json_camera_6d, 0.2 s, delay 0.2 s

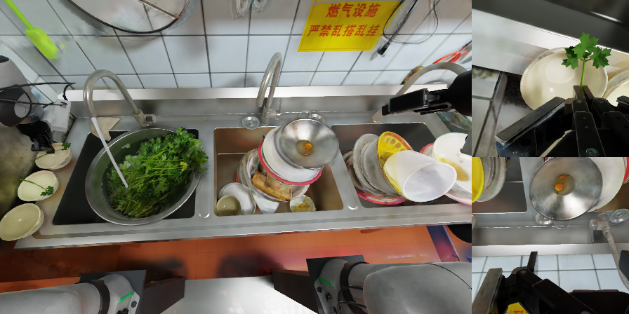R 375 -104 423, -7 -2 100, -100 4 -7, 88. L -690 -25 696, -29 61 73, 37 78 -50, 5. Camera 937, 3 -50 -87
{"right": {"position": [0.375, -0.104, 0.423], "rotation": [0.034, 0.999, 0.020, -0.997, 0.036, -0.072], "gripper": 0.088}, "left": {"position": [-0.690, -0.025, 0.696], "rotation": [0.882, -0.125, 0.454, 0.370, 0.780, -0.505], "gripper": 0.005}}

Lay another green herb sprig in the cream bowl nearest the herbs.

{"right": {"position": [0.375, -0.104, 0.423], "rotation": [0.034, 0.999, 0.020, -0.997, 0.036, -0.072], "gripper": 0.088}, "left": {"position": [-0.691, -0.024, 0.699], "rotation": [0.882, -0.125, 0.454, 0.368, 0.784, -0.500], "gripper": 0.004}}
